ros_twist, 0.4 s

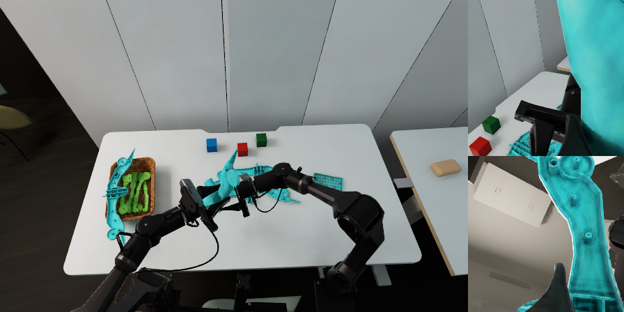R 223 92 300, -17 94 -28, -87 -28 -41, 62. L 194 76 392, 49 -86 -15, -87 -48 -8, 40. Camera -147 49 1095, 56 -2 -83, -6 -100 -2

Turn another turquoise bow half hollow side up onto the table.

right_twist: {linear: {x: -0.004, y: 0.028, z: -0.009}, angular: {x: -0.03, y: -0.03, z: -0.01}}
right_gripper: {position: 0.062}
left_twist: {linear: {x: 0.000, y: 0.000, z: 0.000}, angular: {x: 0.00, y: 0.00, z: 0.00}}
left_gripper: {position: 0.000}
